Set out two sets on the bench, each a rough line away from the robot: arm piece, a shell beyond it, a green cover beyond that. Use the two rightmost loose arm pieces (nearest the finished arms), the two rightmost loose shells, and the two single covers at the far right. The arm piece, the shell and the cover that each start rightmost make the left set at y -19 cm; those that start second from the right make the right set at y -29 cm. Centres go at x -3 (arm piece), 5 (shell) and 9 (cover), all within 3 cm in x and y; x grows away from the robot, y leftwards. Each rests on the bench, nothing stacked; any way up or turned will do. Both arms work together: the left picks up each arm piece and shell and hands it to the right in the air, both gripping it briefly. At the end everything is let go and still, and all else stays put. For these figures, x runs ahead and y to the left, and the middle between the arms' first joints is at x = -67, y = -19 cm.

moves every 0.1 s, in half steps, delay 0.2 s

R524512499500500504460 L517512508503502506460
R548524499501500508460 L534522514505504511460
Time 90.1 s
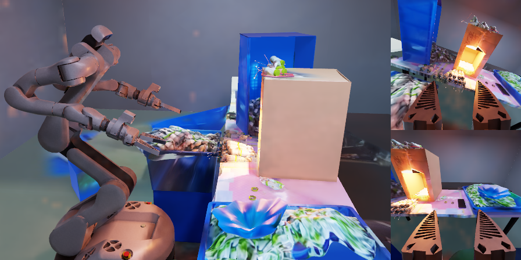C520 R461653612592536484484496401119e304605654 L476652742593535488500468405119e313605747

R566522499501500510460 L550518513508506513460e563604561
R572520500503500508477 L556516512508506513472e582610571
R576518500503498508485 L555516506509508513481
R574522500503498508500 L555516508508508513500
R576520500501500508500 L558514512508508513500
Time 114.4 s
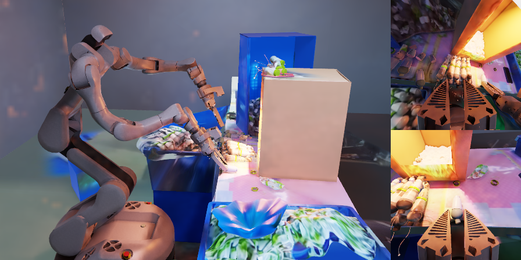C520 R535707675561579492487500401045e407642655 L535673742543583466499463407045e426588809

R492488505 L488524536515498504500
R494472497 L492522537516498502500
R492452485 L498518536514498500500
R489440473 L502518532512498501500
R491448473 L501514524510498501500
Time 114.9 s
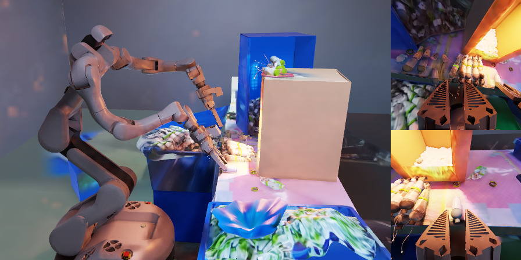C520 R534704674561579492488499401050e406641657 L534677753543588479503475403045e426588810

R498460462 L504514522508498501500
R504466443 L506516521508498501500
R509464433 L507518523510496501500
R519476432500502496500e514500482 L504518522508498501500
R526490429e513506468 L506518519508498501500
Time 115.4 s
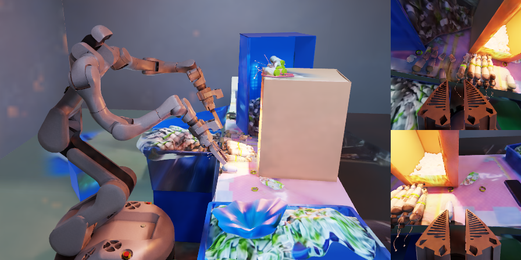C520 R532693665560579492488500401050e408641656 L534681759543589488505484401045e427589809

R528500424498500496500 L506520521508498501500
R518500448 L505512511e510490497
R518500446498502496500 L503512512504500502500e510488497
R525500439 L514504521506498499500
R528500426500502496500 L512512521508496499500
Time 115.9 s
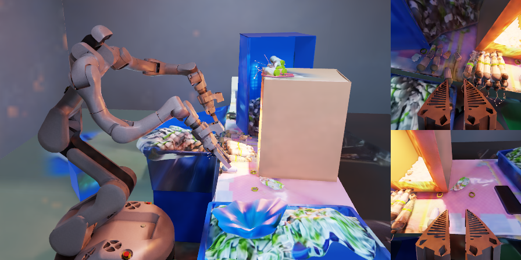C520 R537691650563578492488499401050e411642648 L535687764542591494507491401045e429590808

R520498447 L506512513506498499500
R517500454 L505510509
R518500460 L503510512504498502500
R516498460500502498500 L501512510
R513498468e502500466 L505506506504500500500e508490497
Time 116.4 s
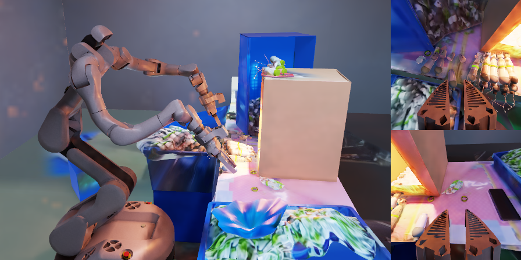C520 R542692638564576492488499401050e413643638 L537690768542591499509495400045e430590807

R511498473e502500464 L503506506e508486499
R511498471496502498500 L511492505
R510498479 L506496503
R507498487 L502500504502500500500
R507498489 L502502504
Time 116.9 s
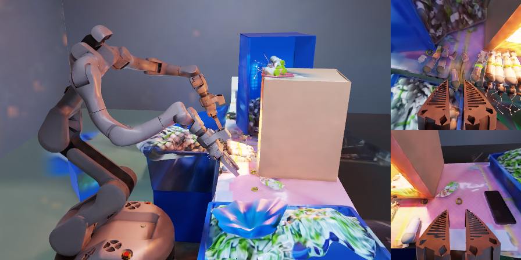C520 R544692631565576491487500401050e414642631 L537692770542591502509498400045e432589806

R507498489500500498500e499500474 L502502504
R509498487e499500470 L502502504
R508498479
R505498489
Le506490499
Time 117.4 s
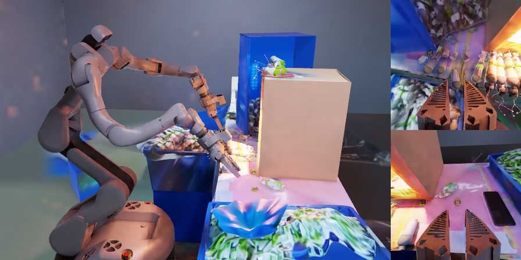C520 R545692629565575492487500401050e414642627 L538692771542591503509498400045e432589806

Le506490499
L506492499
L500498496
L498504496
L498504498
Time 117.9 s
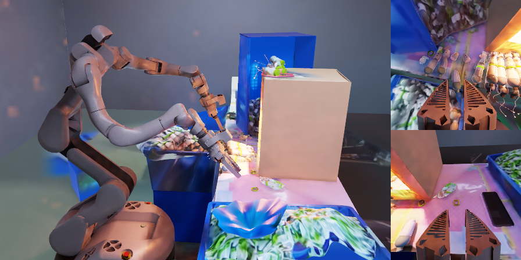C520 R546692628565575491487500401050e414642626 L538692771542591503509499400045e432588806

hold
hold
hold
hold
R514508498500500500496 L512510503502496500496
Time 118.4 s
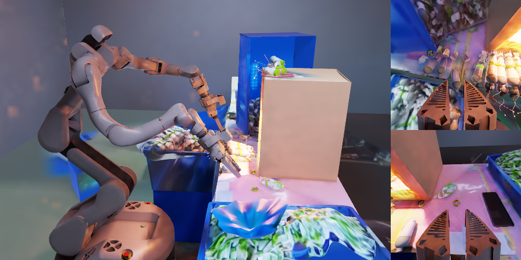C520 R546692628565575491487500401050e415641626 L538692771542591503509499400045e433589806

R528518497 L527520505502492500500
R547526493 L543530509502488500500
R557530490 L549536509500488500500
R539516490 L533522504500492500500
R533512492 L518518500
R536520496e521484494 L512522503
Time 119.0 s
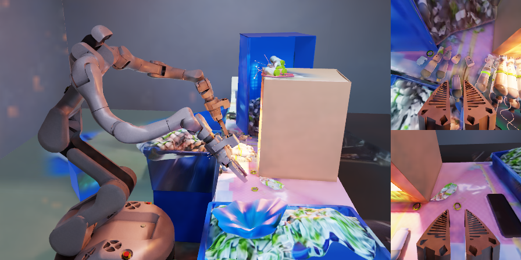C520 R554699628565575491487500401046e420638626 L545699772541591506517499401042e438593801

R536518494e522484496 L510524503
R523504491 L506514503
R516506496 L502514504
R514514500 L503516506e508496495
R514514498 L501520506e509496495
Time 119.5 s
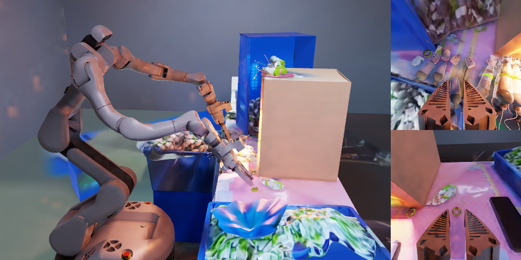C520 R561703627565575491487499401046e425635625 L548703772542591506517499402042e441595798

R512508499 L509506507
R510506499 L505504506
R508506499 L502506504
R508506499 L500510504
R508508501 L501510506
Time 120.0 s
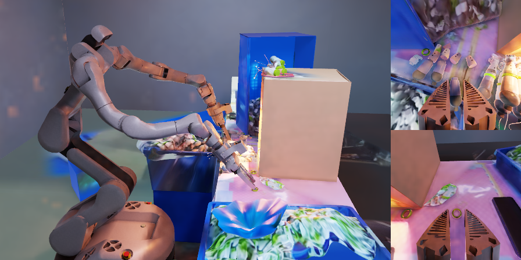C520 R563706627565575491487499401046e427633626 L548706772541591506517499402042e442594797

R510508501 L499510506
R506504501 L499510506
R504498500 L498508504
L496506504
L497504506
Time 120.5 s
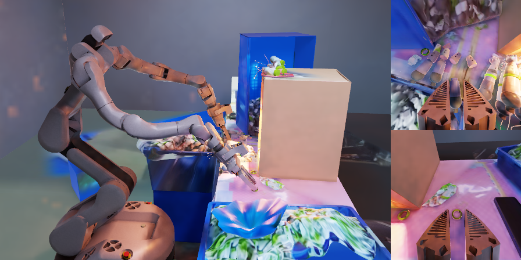C520 R564708627565575491487499401046e428632627 L549707772542591506517499402042e442595797

L496504504
L498504504
L498502504
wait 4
R504502500
R508502499
R506506499 L500502500
R504508500
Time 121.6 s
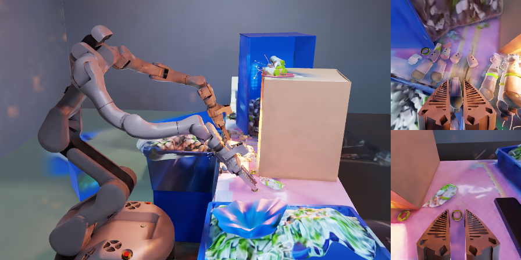C520 R565708627565575491487500401046e428632627 L548708772542591507517499402042e442595797

R500510500
R500510500
R500508500500500500495 L500502500500498500495
R500504500500500500495 L500502500500498500495
R498502500500500500495 L500502498500500500495
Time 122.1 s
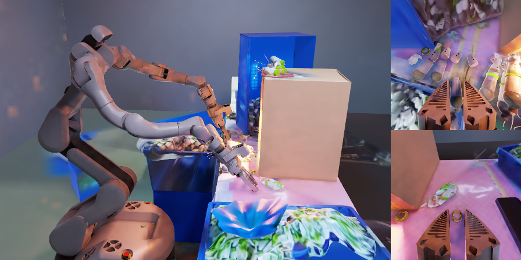C520 R566710626566575491487500401045e429632627 L548708772542591507518500402041e442595797

R498502500500500500495 L500500498500500500495
R498502500500500500495 L500500498500500500495
R498502500500500500495 L500500500500500500495
R498502500500500500495 L500500500500500500495
R498502498500500500495 L500500500500500500495
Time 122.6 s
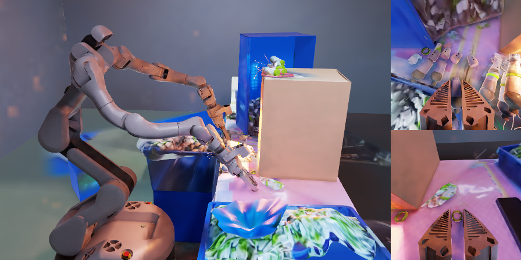C520 R566709627566575491487500401035e429632627 L548708772542591507518500402031e442595797

R498502498500500500495 L500500500500500500495
R500500500500500500495 L500500500500500500495
R500500500500500500495 L500500500500500500508
R500500500500500500495
R500500500500500500495
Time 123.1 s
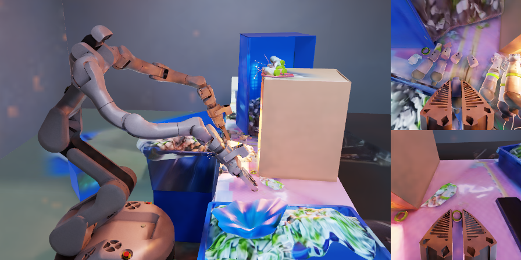C520 R566710626566575491487500401029e428632627 L548708772542591507518500402030e442595797

R500500500500500500508
hold
hold
hold
R500484500 L500488498
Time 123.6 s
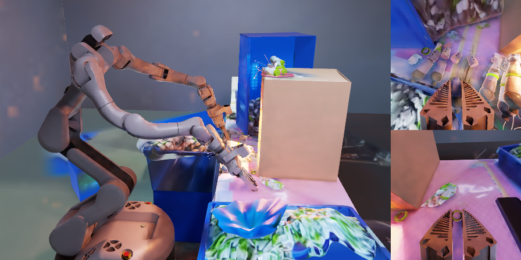C520 R566710626566575491487500401029e428632627 L548708772542591507518500402030e442595797

R498470500 L498476498
R497452510 L497458494
R494444523 L497450494
R500462550 L497450492
R504486568 L497456492498502500500
R504496572 L499462490496502498500
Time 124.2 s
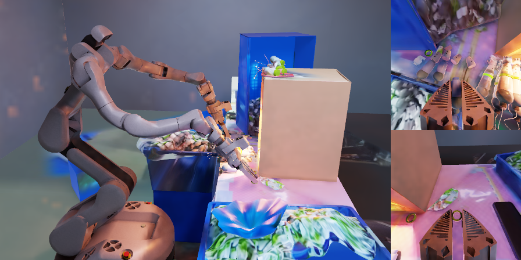C520 R566700630566575491487499401029e429632628 L547701772541591507519500402030e441593799

R509508559 L496458482492504499500
R511524549 L493452473490506499500
R510534531 L492454467486508498500
R510534519 L492460461481508496500e482470520
R507526507 L487468459482508498500e482474518
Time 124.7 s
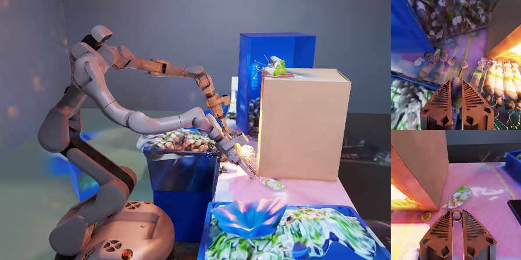C520 R566704644566575491487499401029e430631636 L546691767542591500516493402030e438589802

R506516503 L496462462483506496500
R504506502 L497464456481508496500
L493474453482508498500
R504496502500500498515 L492478451482508498500
R504496502500500498515 L494478446482508498500
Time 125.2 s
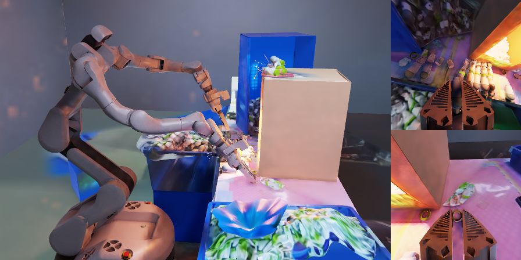C520 R567709645565575491487500401029e431630638 L544682756544588482509476403030e434584806

R502498502500498500509 L496482444482508498500
L498484442482508498500
R498484498 L499490440482508498500
R496470500 L503494439484508498500e507526491
R480456500500502500509 L506496447486506500500e509530489
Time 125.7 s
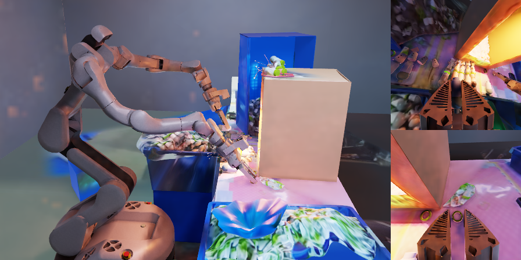C520 R568708646566575492488499401042e430630638 L544677742544583465503460408030e434585806

R466448498500502500509 L498506446486506502500
R466460500500500502505 L500502460490506499500
R458464507504500502500 L504498465492506499500
R451460513508500499500e463528512 L504496463490504499500
R445460516508500499500e462528518 L506494459490504497500
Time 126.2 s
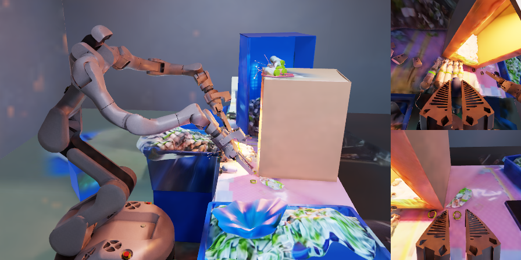C520 R563696646566574491488499401050e427633637 L545676729543577453498449414030e435589804

R446472536516500500500 L506496461490504497500
R451476552522500500500 L508496463488504499500
R453480551524502499500 L506498463490504499500
R456480555524502499500 L504498461490506499500
R454480557526500497500 L505496457488506497500
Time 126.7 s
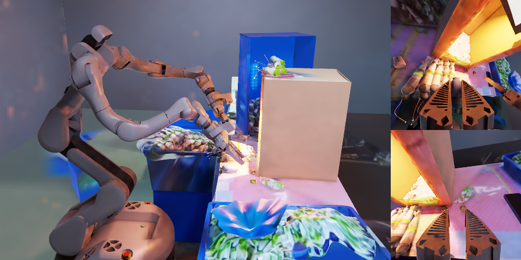C520 R551686654568573500487512402050e418639641 L547674720543571444494441420030e438592802

R456480555526500497500 L506496461490504499500
R455482551524502499500 L504496459490504499500
R456480553526502499500 L506494459490506497500
R458480553526500497500 L508494461490504497500
R457480551524500497500 L506496463492504499500
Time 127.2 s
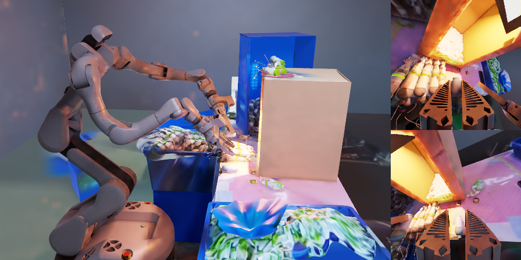C520 R542679668570570516487534407050e408643648 L547674709541565436490433426030e440595798

R458478555526502499500 L504498463492504499500
R460478553526502499500 L502496466492504499500e504520485
R468484552526502497500e454514501 L498500468494502499500e503522488
R475488551526502497500e457516491 L490508467
R479494545520502500500 L493504471496502500500
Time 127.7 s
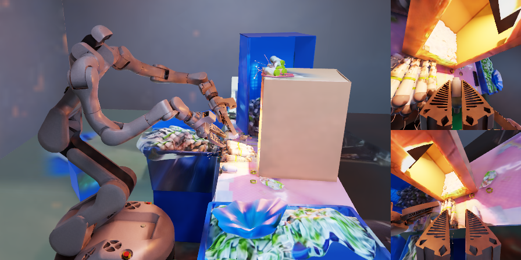C520 R532672682572563530488553416050e398645654 L549672701540559430487428432030e443598795

R485496532514500500500 L496500478
R496500533512500499500 L497500490
R503504530510500499500
R505510524508500499500e495504491
R506508517e497504488
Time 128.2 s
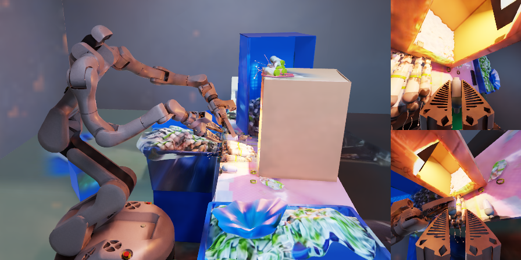C520 R529670692573557538489565425050e392647654 L548673696539558428487426434030e443601794

R503508512504500502500
R504504514506500501500
R506498513506500499500
R506498513
R504502514504500500500
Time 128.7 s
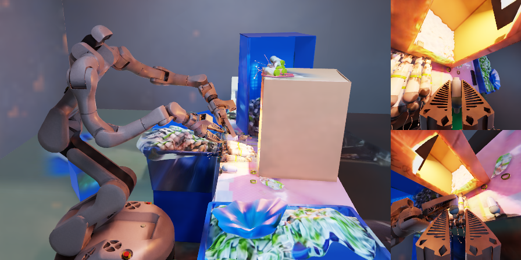C520 R531672695573555540488568428050e391647653 L548673696539558428487426434030e443601794

R505500509e498504486
R503502506e500504484
hold
hold
hold
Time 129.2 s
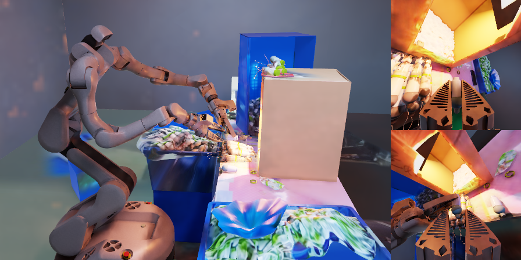C520 R531672698574554541488570429050e391648652 L548673696539558428487426434030e443601794

hold
R509504505
R515508508
R519506510502500498495
R517506508502500498495
R513506507
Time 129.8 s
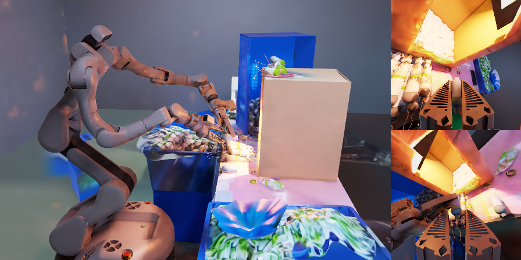C520 R533673699573554541488570430049e392648652 L548673696539558428487426434030e443601794

R511504505
R511502505e511500489
R511504505e511500487
R512506501
R509502505
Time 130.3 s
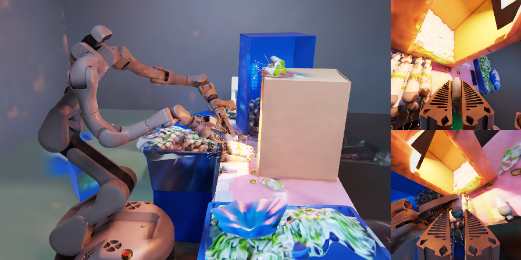C520 R536675701574554542489570430045e394647651 L548673696539558428487426434030e443601794

R504498504500498500495
R502498502500500500495
R502498500500500500492
R502500500500500500492
R502500500500500500492
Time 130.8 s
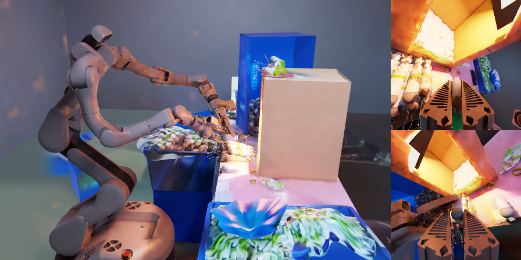C520 R537675701573554542489570430039e395647651 L548673696539558428487426434030e443601794

R502498500500500500492
R500498500500500498495
R500498500500500498495
R500498500500500500506
hold
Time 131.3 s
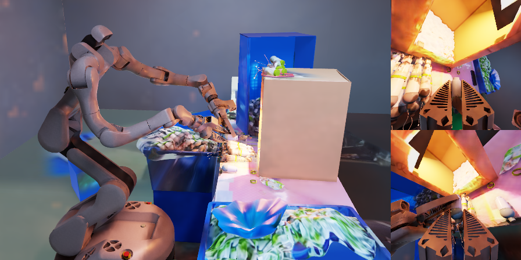C520 R537675701573554542489570430036e396647651 L548673696540558428487426434030e443601794

hold
hold
hold
L500502500500500500517
L500502500500500500517
L500502500500500500510
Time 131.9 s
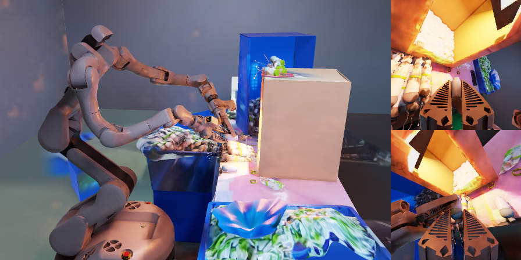C520 R537675701573554542489570430036e395647651 L548673696540557428487426434033e443601794

hold
hold
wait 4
R507510487 L494490515
R511520477 L487478528
R509526453488500501500 L481468542504500500500
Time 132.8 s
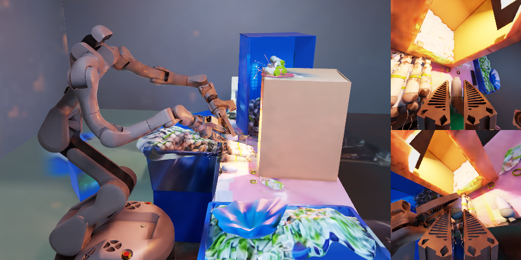C520 R537675701573554542489570430036e396647650 L548673696539558428487426434045e442600794

R501526436478498504500 L480470553506498499500
R500518444480498504500 L485478542
R498512444478498502500 L495494545514496498500
R493516434470498505500 L504500554522494498500
R496510446476500505500 L508494539516494496500
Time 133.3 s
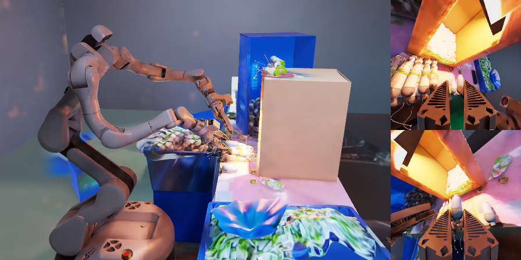C520 R538681690571561536488561421036e399647646 L544668707541561432488430430045e437596800

R498506448478500502500e515494504 L514494539516492496500
R493514434472498505500e517494504 L515502547520492496500
R494512450478498504500 L514498535516494496500
R496510448476498505500 L516496536518494496500
R492516430468500506500 L519500546522492496500
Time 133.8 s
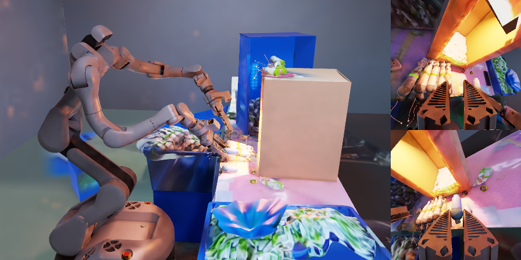C520 R535686676567571522487541410036e403646644 L546671718545571445491443418045e435593803

R496512446476500503500 L514498535516494496500e498504500
R494512450476498505500 L514500537516494496500e498506500
R491516435468498506500e514494502 L509512543522492498500
R494512448476498505500e511494507 L508508533518494498500
R493522458480498504500 L512508535516494496500
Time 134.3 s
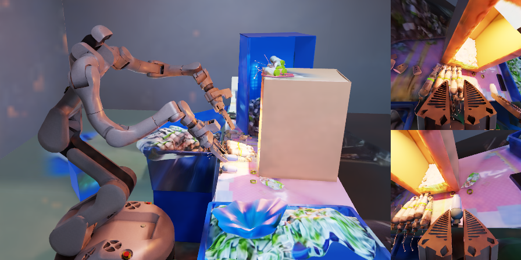C520 R533689661564577506486519403036e406645642 L549672729550577461495458409045e435593803

R493536440474500505500 L517512548522492496500
R493530455480498504500 L514508537516494496500
R497534476490500503500 L518512534516494496500
R499546490494500501500e488506499 L520524550522492496500
R500538496e486506504 L516516536516494496500
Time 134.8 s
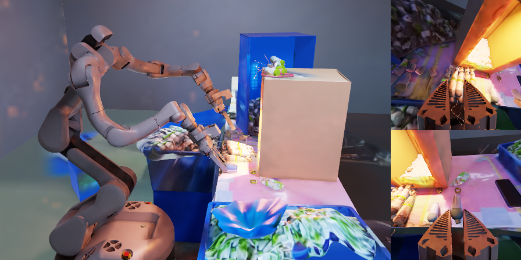C520 R532696650561579493487501401036e407645640 L552677740553582477500473404045e436593803

R492538505 L516522536514494498500
R496536502 L519530542516492498500
R496536498 L518528538514494496500
R496524498 L512512521508496497500
R496516500 L508512517506496497500
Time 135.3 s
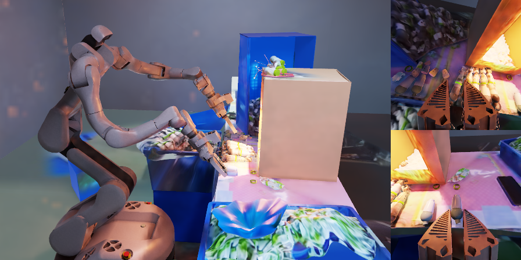C520 R532704650561579492487500401036e405646639 L555685751555583493504489401045e438595800

R496514500 L508516519506496497500
R496514500e495500511 L508518519506496499500
R496512500e495500513 L508514515506496499500
R494512503 L508508513
R496510498 L507504511504498498500
